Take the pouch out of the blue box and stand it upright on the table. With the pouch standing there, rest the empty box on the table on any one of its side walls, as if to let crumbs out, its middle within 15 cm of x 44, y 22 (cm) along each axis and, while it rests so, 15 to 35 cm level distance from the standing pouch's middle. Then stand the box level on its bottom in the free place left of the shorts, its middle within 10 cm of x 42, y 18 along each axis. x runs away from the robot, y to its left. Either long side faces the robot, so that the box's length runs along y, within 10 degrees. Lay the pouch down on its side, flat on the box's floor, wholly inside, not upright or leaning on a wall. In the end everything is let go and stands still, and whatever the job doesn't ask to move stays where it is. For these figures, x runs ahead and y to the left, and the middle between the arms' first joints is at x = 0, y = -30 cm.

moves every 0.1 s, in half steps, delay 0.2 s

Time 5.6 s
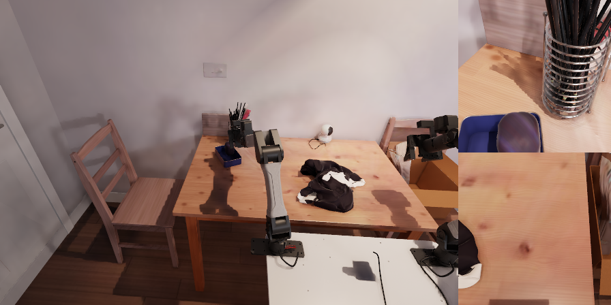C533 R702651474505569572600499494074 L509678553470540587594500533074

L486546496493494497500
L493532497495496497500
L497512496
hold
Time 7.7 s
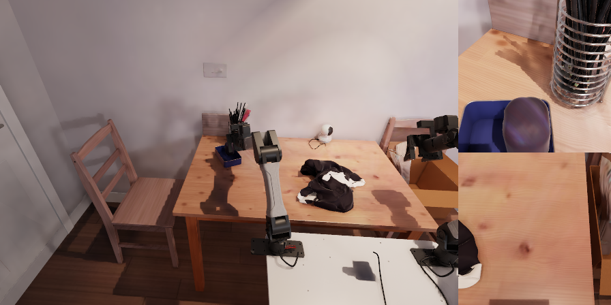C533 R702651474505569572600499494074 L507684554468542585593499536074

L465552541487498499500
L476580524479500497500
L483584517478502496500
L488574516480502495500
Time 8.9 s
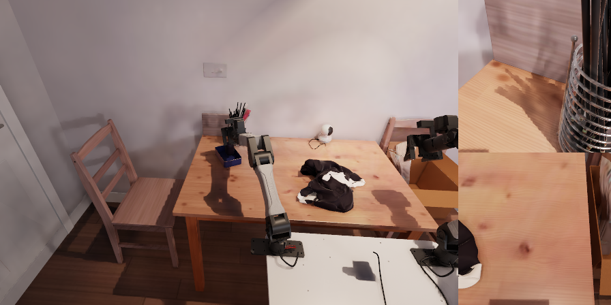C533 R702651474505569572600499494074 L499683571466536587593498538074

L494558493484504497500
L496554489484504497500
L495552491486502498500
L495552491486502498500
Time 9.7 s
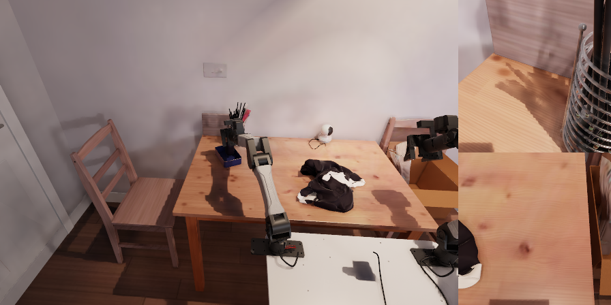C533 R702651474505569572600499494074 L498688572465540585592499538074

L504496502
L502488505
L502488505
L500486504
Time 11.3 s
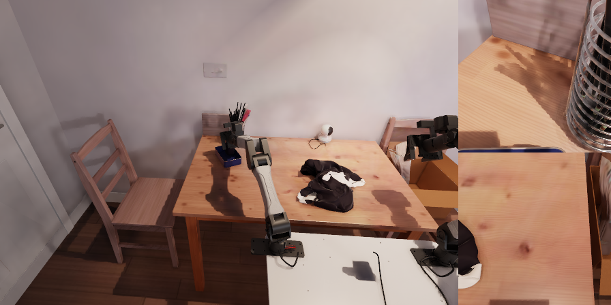C533 R702651474505569572600499494074 L498692570467544583593499537074

L500494500
L500496500500500500460
L500496500500500500460
L500496500500500500472
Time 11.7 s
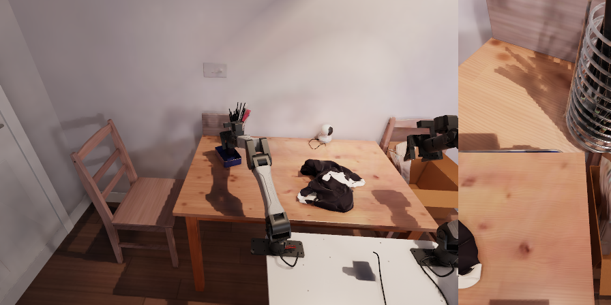C533 R702651474505569572600499494074 L498691571467543584593499537067

L500496500500500500492
L500496500500500500494
L500496500500500500494
L500496500500500500494
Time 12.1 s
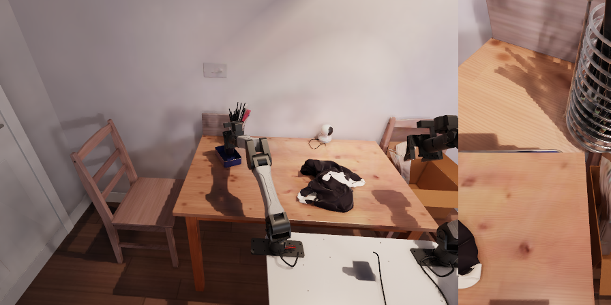C533 R702651474505569572600499494074 L498691571467543584593499537039

L497476496500500500504
L495456496
L492424485
L489394477
L489382466
L489372462
L490394469
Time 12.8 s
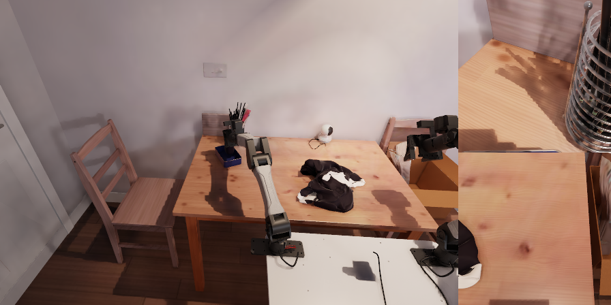C533 R702651474505569572600499494074 L498688569467545583593499537039

L493432477
L496476480
L498506481492502498500
L497510483492502498500
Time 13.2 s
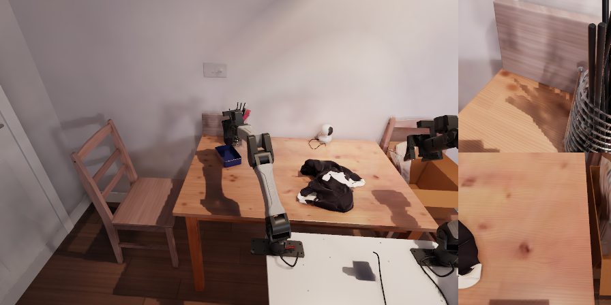C533 R702651474505569572600499494074 L497672568466540585593499538039

L497508483492500498500
L496506485494500499500
L497502488
L499494493
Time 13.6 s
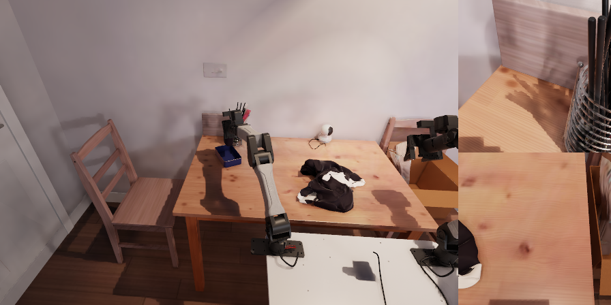C533 R702651474505569572600499494074 L497672567467541585593499537039

L499484497
L501480503
L501482503
L501492503
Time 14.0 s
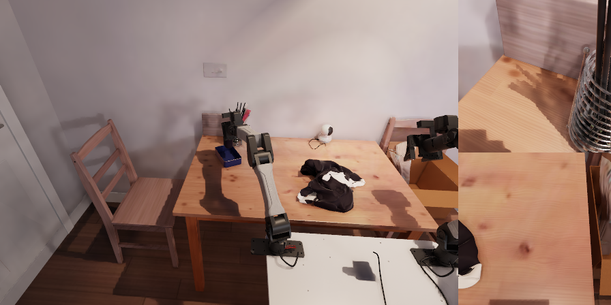C533 R702651474505569572600499494074 L496674565467544583593500537039

L500500504
L500504504
L500506504
L500506504
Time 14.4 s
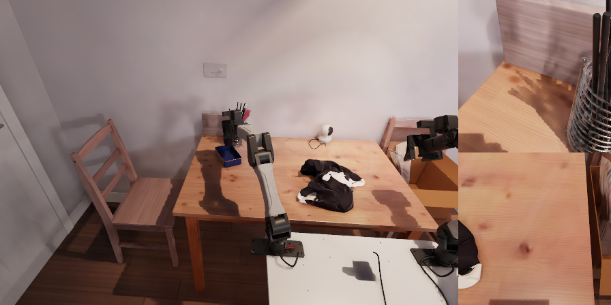C533 R702651474505569572600499494074 L496672565467543584593500537039

L500504504
L501504503
L501504503
L501504503
L499504502
L501504503
L501504503
L501504503
L511500496500508500500
L522498491500516500500
L541490479500530500500
L554466470503540499500
L563434470509548500500
L564414473514554502500
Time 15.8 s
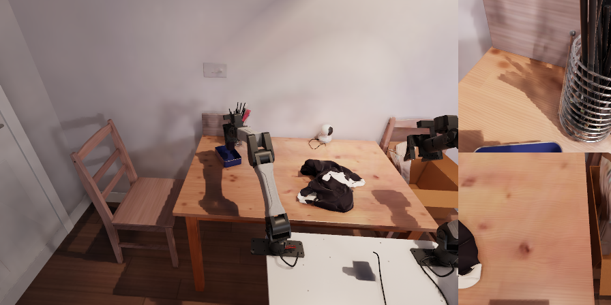C533 R702651474505569572600499494074 L500678562474548584596499529039

L566420473516556503500
L568440468513556501500
L570466464508556502500
L572484461504558500500
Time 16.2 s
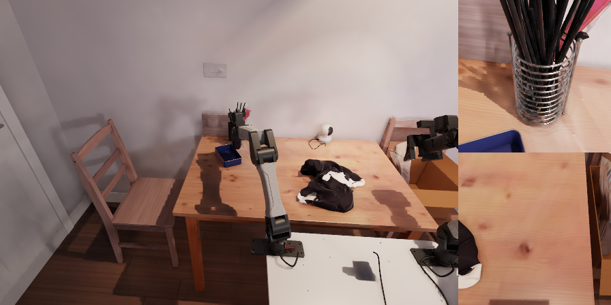C533 R702651474505569572600499494074 L510671558496545589600498505039

L572488459504558500500
L571486456504558500500
L570480454504558500500
L571478452504558500500
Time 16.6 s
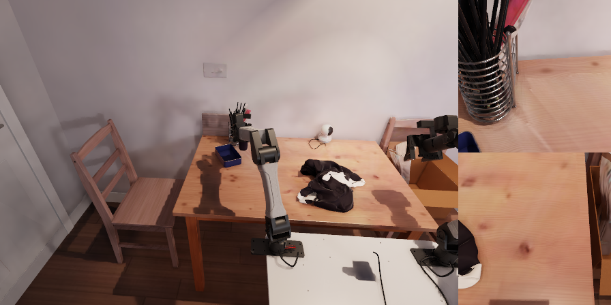C533 R702651474505569572600499494074 L520671553521544587598496478039

L575484445502558501500
L577494439498558499500
L576506436495558497500
L579512435493558497500
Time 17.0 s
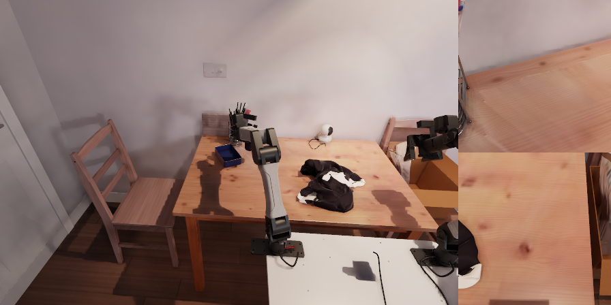C533 R702651474505569572600499494074 L529669549543541580588499453039

L575522438493558497500
L570530445495558497500
L567544452495560497500
L567568456493560497500
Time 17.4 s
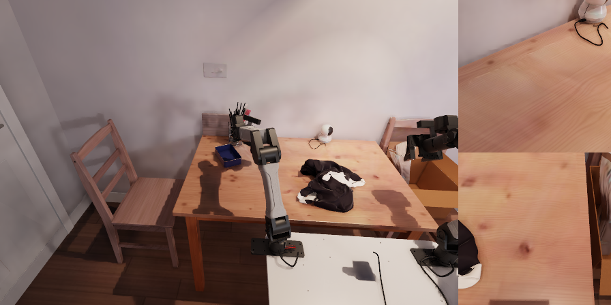C533 R702651474505569572600499494074 L537671542562541567573499432039

L568594455486560496500
L567604447483556494500
L557584449483544494500
L546566453486534493500
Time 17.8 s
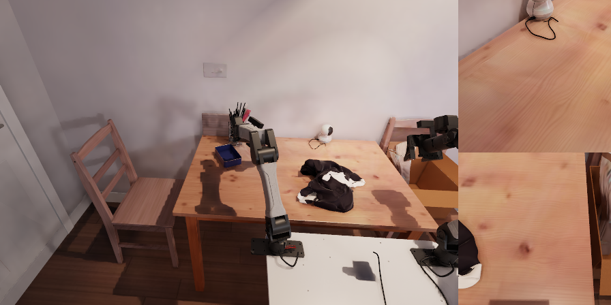C533 R702651474505569572600499494074 L543673540575540552555504417039

L538550462487526494500
L532544473489522495500
L529546476487518494500
L530546474486516493500
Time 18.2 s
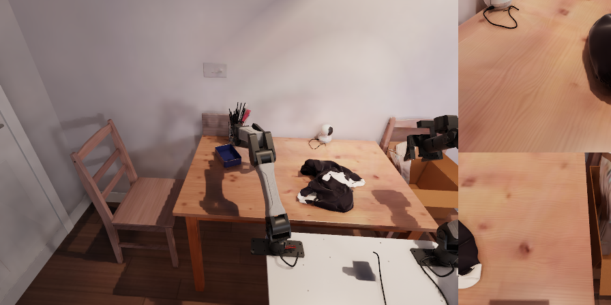C533 R702651474505569572600499494074 L548683536584541536539502408039

L527544475486512493500
L523542480487508494500
L521540483487506494500
L521542483487504494500
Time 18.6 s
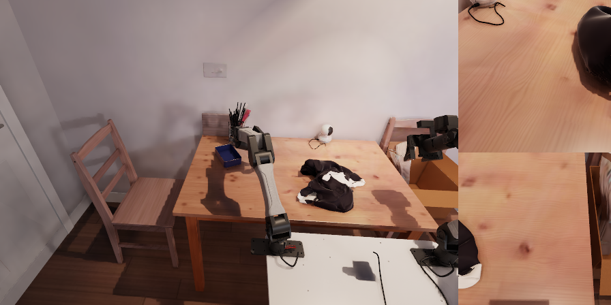C533 R702651474505569572600499494074 L549687535585541531534502406039

L519542483486504493500
L519542483486504493500
L519534487487504494500
L519534487487504494500
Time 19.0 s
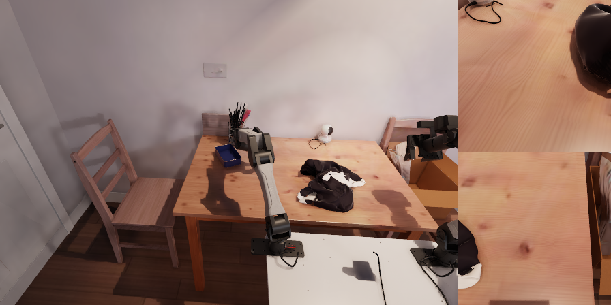C533 R702651474505569572600499494074 L549688534586541531533502406039

L519534487487504494500
L519534487487504494500
L517530488489504495500
L511518490491502496500
L505502494
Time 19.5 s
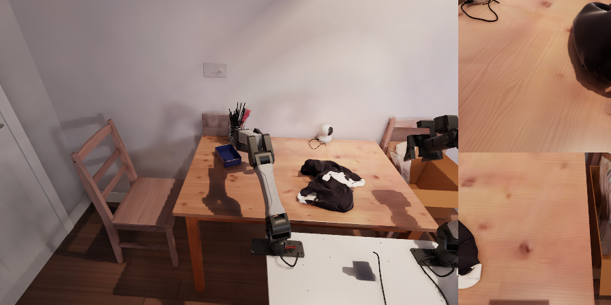C533 R702651474505569572600499494074 L550691533587541529532499405039

L501502494
L500502496
hold
hold
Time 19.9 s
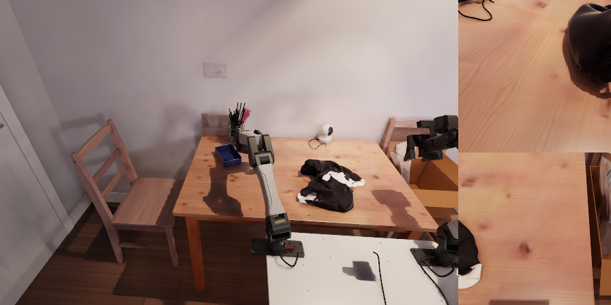C533 R702651474505569572600499494074 L552692532588540527531497405039

hold
hold
L499502502499500502536
L499502502499500502536
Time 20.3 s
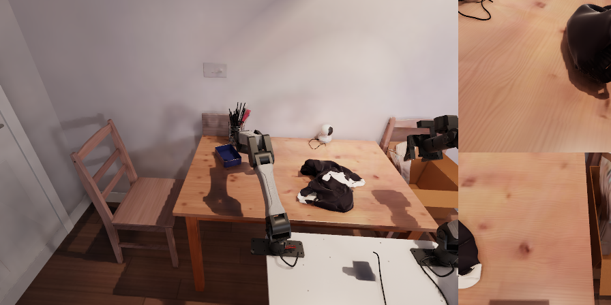C533 R702651474505569572600499494074 L552692532588540527531496405039

L496500503501500503525
L496498503
L496496503
L496496503
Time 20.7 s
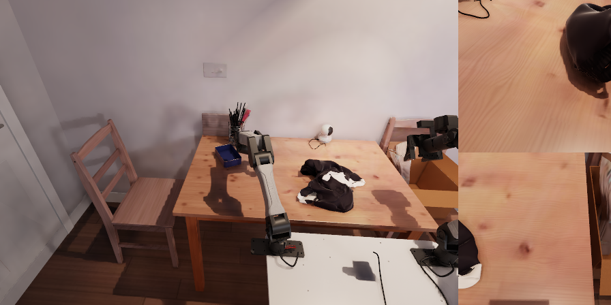C533 R702651474505569572600499494074 L552693532588540526531495405075

L496496503
L496496503
L498496504
L490470502501492503500
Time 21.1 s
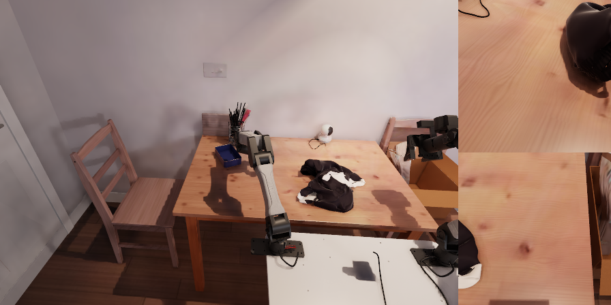C533 R702651474505569572600499494074 L552693532588540526531495405074

L485444499499484502500
L472424502498468504500
L461400508499456506500
L451404525503448508500
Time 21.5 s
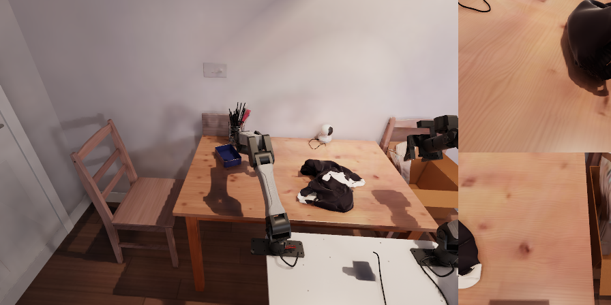C533 R702651474505569572600499494074 L552693531587542527534491406074

L445424542505442509500
L438454544501438507500
L434476542495436506500
L433478539495434506500
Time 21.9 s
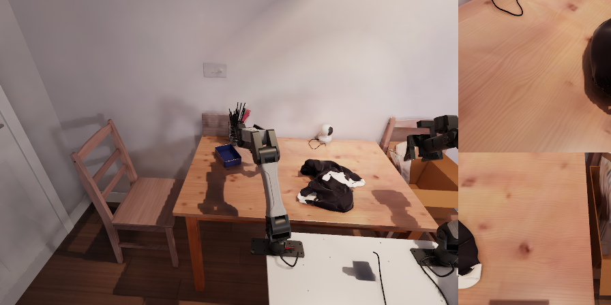C533 R702651474505569572600499494074 L548684531577547543552490415074

L431466538497434505500
L432456537499434506500
L434450537502436505500
L435454536501436507466
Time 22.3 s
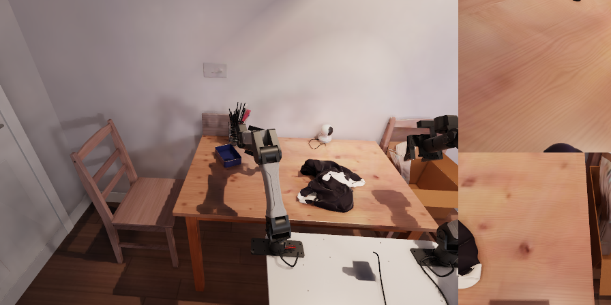C533 R702651474505569572600499494074 L542687535561555557574486434074

L438464528499436506466
L443470522497436505480
L444474520497436505500
L449474518499436506505
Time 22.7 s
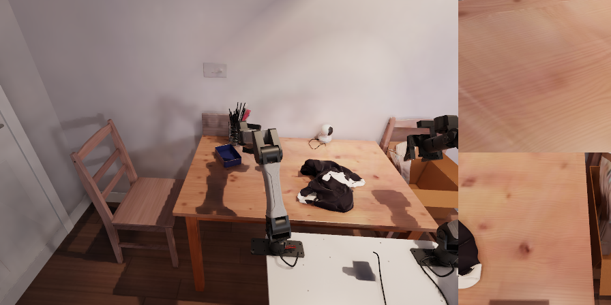C533 R702651474505569572600499494074 L533685539540560569590489458037

L456472519499438506500
L459472521500438504500
L457472522500438504500
L455470525502438505500
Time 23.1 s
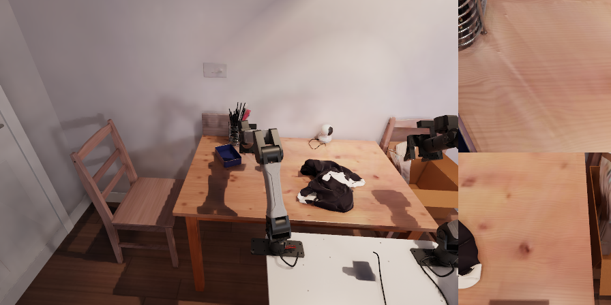C533 R702651474505569572600499494074 L526687541516566573599492486040

L456476523500442504500
L465496512495452502500
L472520502489460499500
L477538493486464498500
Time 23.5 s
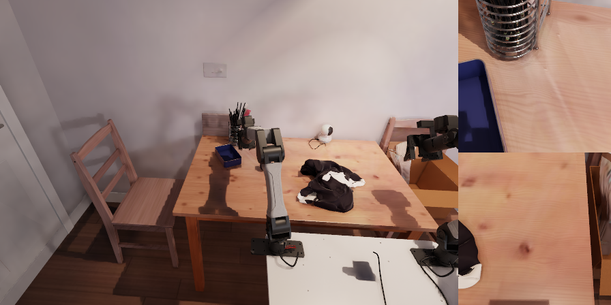C533 R702651474505569572600499494074 L521682545495565576599496509040

L479540492484466497500
L484532492486470496500
L486522496490472498500
L489520495490474498500
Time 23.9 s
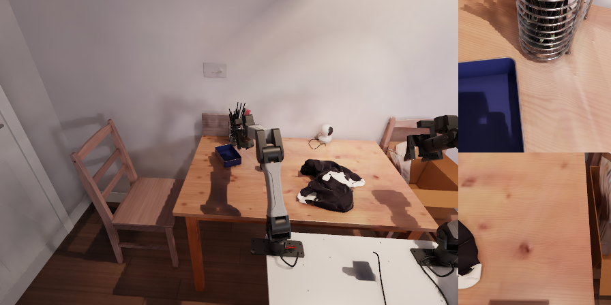C533 R702651474505569572600499494074 L517683547479566572596499528040

L494518495493482497500
L497522492493488497500
L501524489494492495500
L502522492494494495500
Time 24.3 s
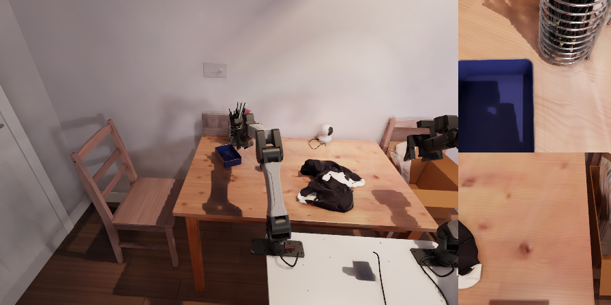C533 R702651474505569572600499494074 L515682547472567569593501537040

L503522493494496495500
L503522493494496495500
L503518495495498496500
L502510496
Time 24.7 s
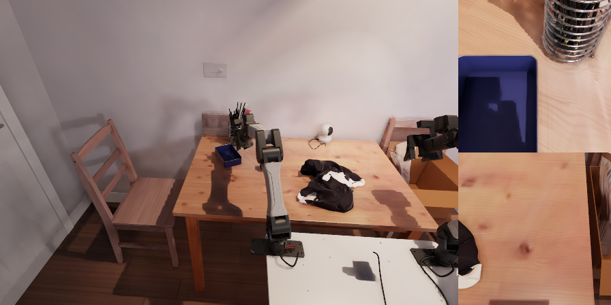C533 R702651474505569572600499494074 L515683547471568567592500539040

hold
hold
hold
L496512514
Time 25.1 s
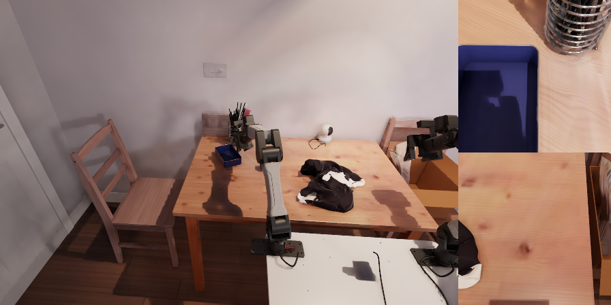C533 R702651474505569572600499494074 L515686546471570566592500540040

L493528525
L486548544
L481558549
L480550543
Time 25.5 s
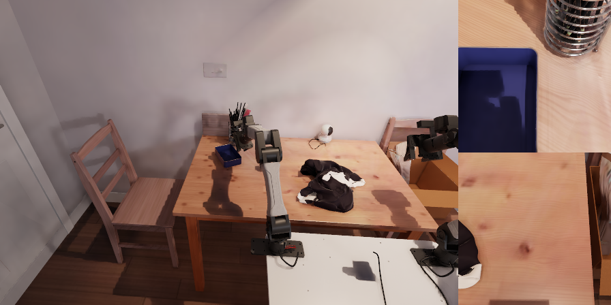C533 R702651474505569572600499494074 L515688548471570566591500540040

L480534537
L481520535
L482512534
L484514525
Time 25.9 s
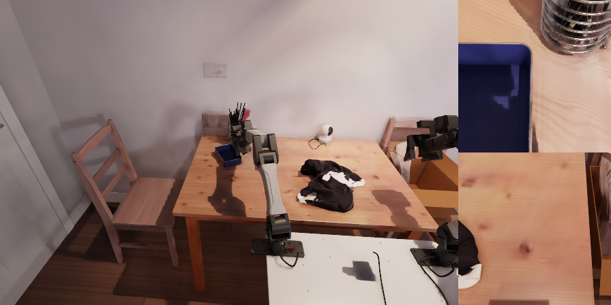C533 R702651474505569572600499494074 L514697555471571565591500540040

L482520514
L484518506
L483518503
L482516505
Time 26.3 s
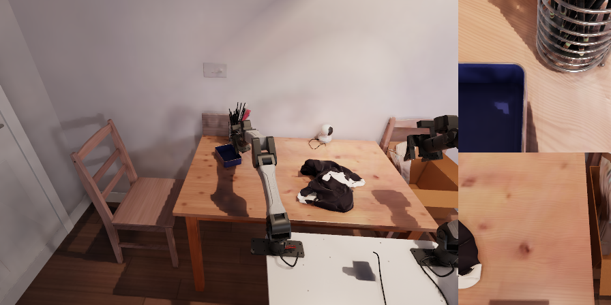C533 R702651474505569572600499494074 L513699560471569567591499540040

L481514509
L479518508
L480516504
L481514498
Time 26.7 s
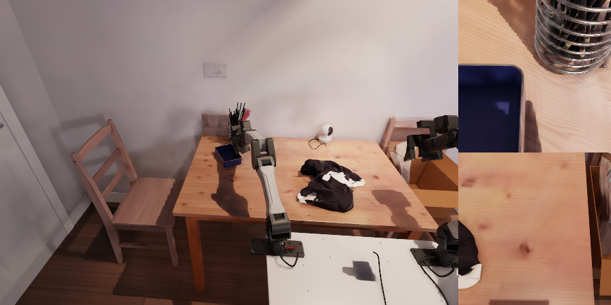C533 R702651474505569572600499494074 L513700561471569567591499540040

L483510494
L483506494
L484504497
L484504497
